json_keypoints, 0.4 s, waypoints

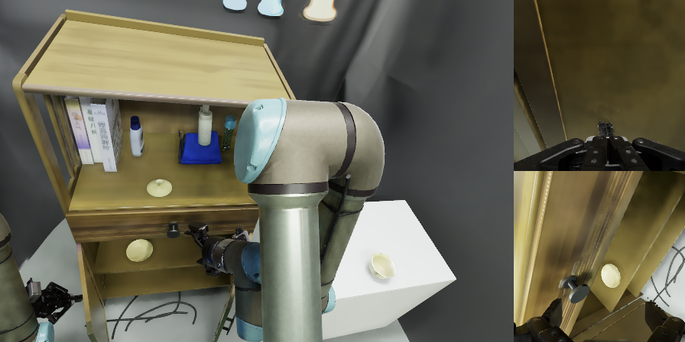R 436 -56 -41, 58 38 -72, -63 -35 -70, 88. L 438 292 -324, 28 -76 -59, -94 -35 1, 0. Camera -2 2 711, 67 -28 -68, -19 -96 20
{"right": {"points": [365.7, -101.7, 44.9, 469.5, -37.2, -3.9, 401.7, -74.5, -78.7]}, "left": {"points": [404.4, 382.7, -253.3, 428.3, 287.9, -323.6, 447.3, 295.1, -323.9]}}

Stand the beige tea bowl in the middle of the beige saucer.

{"right": {"points": [370.8, -136.3, 40.6, 491.0, -117.7, -9.5, 412.0, -115.3, -82.5]}, "left": {"points": [404.4, 382.6, -253.3, 428.5, 287.9, -323.6, 447.2, 295.0, -323.9]}}
